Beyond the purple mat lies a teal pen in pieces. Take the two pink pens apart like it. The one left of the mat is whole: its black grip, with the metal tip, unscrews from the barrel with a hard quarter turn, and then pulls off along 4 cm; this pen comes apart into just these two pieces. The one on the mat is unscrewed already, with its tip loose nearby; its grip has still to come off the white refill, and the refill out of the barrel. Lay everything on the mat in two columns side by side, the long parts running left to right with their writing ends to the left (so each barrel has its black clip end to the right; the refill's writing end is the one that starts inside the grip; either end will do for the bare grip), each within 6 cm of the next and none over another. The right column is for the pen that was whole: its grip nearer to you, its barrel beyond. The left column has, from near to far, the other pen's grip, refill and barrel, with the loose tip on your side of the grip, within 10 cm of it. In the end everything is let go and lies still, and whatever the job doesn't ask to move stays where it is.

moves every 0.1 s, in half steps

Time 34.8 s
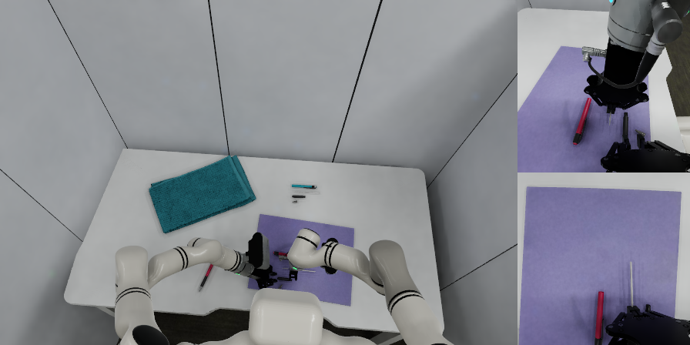C561 R521824344498600510489509401003e563715311 L508821335558581501505498400017e425722310

R467500502 L468500505501486503500
R468500501503498502498e476492501 L468502505501486503500
R466498501e476492501 L468502505499486504500
R465498503503498502498 L468500505499486504500
R467500502505498503498 L468500505499486504500
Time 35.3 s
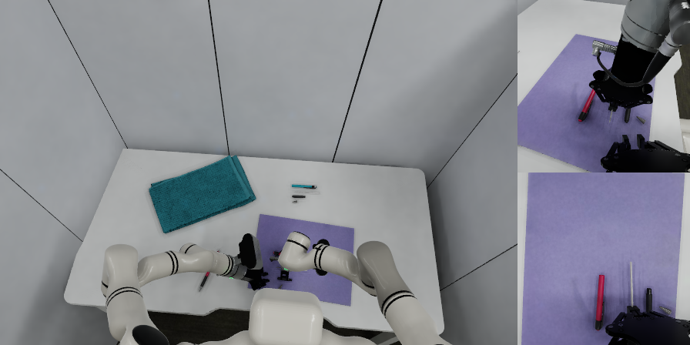C561 R514824344496599513489512401003e557715310 L501821336555583507518496402017e420719310

R472508498 L468500505501486503500
R478514500 L470500506501486503500
R484516499 L468500505499486504500
R488516497 L470500506499488504500e476502479
R495510497502498501514 L473496508502488504500e474512471
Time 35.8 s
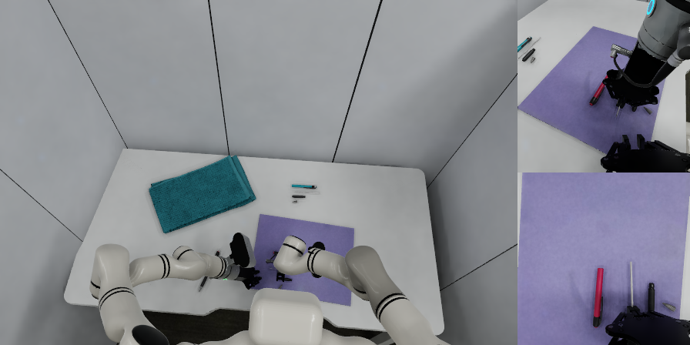C561 R512828344496599514490514401004e553715309 L495821337552584514531496405017e415717309

R490500501502500501508 L466506494499486504500
R494490501500500500505 L467504495499488504504
R496480502e514498507 L467502502499486504500
R499476502e522496510 L468502501499486504500
R507478504 L468504498498486503500
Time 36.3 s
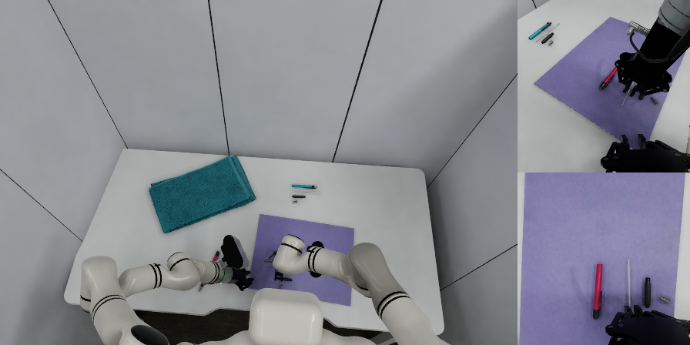C561 R511824344495599514490513401010e554714310 L488821336547586519543496410020e410719303

R507480507 L468504498498486503500
R508484510503500499500 L467502500499486504500
R508490513506502499500 L468502498499486504500
R508496510507502497500 L466504497497486505500
R509498508 L466504497497486505500
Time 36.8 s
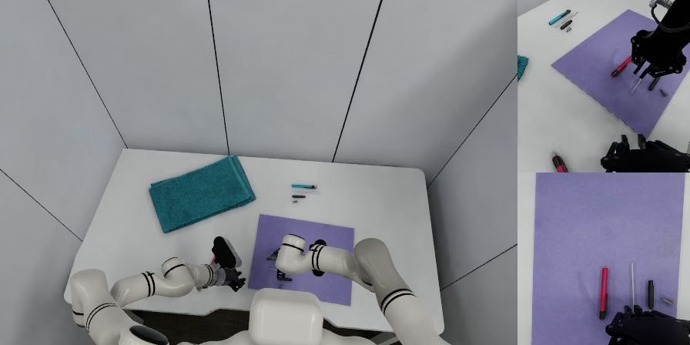C561 R513822346497598517488517402010e557713312 L481821336542588523554496416020e406720296

R507498507504500498500 L468502501499486504500
R509500511504502498505 L468502498499486504500
R508500510504502498505 L469502496498484503500
R509500508504502498505 L471502497498484503500
R507500507 L471504497498486503500
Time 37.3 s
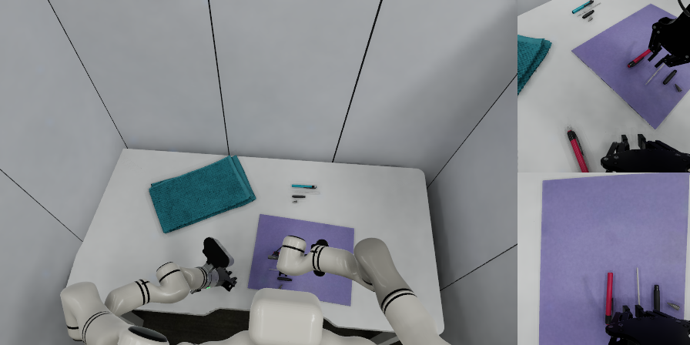C561 R515822348499598520487520403015e557712312 L474821337536589527565497424020e404722290

R509500508503502499500 L472504496498486503505
R509500511504502498500 L471502497498486503505
R508500510504502498500 L473502497498486503500
R506500509 L472502498498484503500
R506500506504500498505e504510493 L471502497497486505500
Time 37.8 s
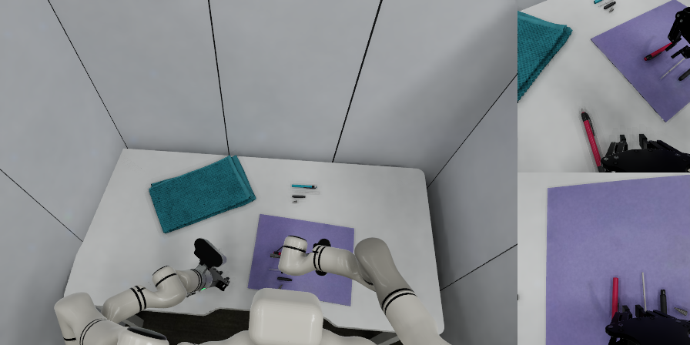C561 R517822351501597523486523404016e558713312 L467822337530591530575497433024e403723285

R509500508504502498505e504512493 L472502496498486503500
R509502504504502498500 L472502498498486503500e499510473
R506500506 L472504496498486503500
L484502494499490502500
R504500505503502499500 L486502496499492502500
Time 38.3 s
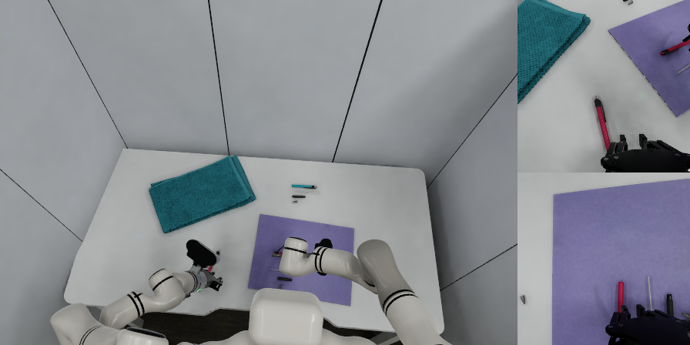C561 R519822352503597526485526405020e559714311 L462822337525592532581499442024e402725280

R504500505 L484500499499490502500
R504500505501500498500 L482502498498490503500
R506500506502500497500 L483502496498492503500
R502500504 L484500499499492502500
R501500503 L484500499499492502500
